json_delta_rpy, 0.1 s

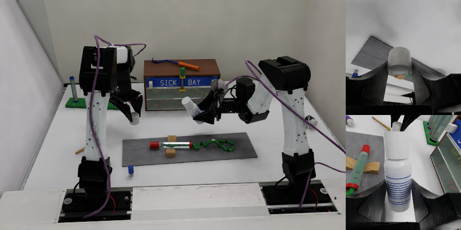R 343 -28 99, 9 100 -4, 97 -8 24, 42. L 359 209 81, 0 -3 -100, 71 -71 2, 39. Camera -765 120 822, 83 -5 -55, -5 -100 0

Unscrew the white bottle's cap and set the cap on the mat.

{"right": {"grip": 0.00}, "left": {"position": {"x": 0.2, "y": 0.4, "z": 0.0}, "grip": 0.00}}
